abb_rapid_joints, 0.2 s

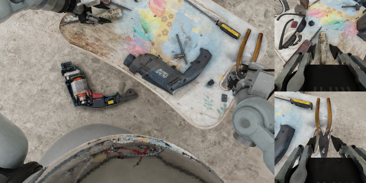R joints -9 40 -56 111 99 -18 55, 485 -134 13, 57 10 -82, 17 -99 0, 48. L joints 49 -16 9 -92 -44 14 32, 451 323 15, 42 -49 -76, -77 -64 -1, 45. Camera 118 23 960, 17 10 -98, 50 -87 0
T_ROB_R: MoveAbsJ [-9.0,40.4,-55.8,110.6,98.8,-17.7,55.5], vmax, fine, tool0;
T_ROB_R: g_MoveTo 48.5;
T_ROB_L: MoveAbsJ [48.8,-16.0,8.5,-92.1,-44.1,14.1,32.4], vmax, fine, tool0;
T_ROB_L: g_MoveTo 45.0;

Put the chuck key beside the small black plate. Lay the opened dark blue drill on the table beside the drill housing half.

T_ROB_R: MoveAbsJ [-8.4,37.7,-55.2,116.0,100.7,-18.2,58.4], vmax, fine, tool0;
T_ROB_R: g_MoveTo 49.7;
T_ROB_L: MoveAbsJ [51.5,-10.0,7.5,-94.8,-48.3,11.9,32.3], vmax, fine, tool0;
T_ROB_L: g_MoveTo 45.9;
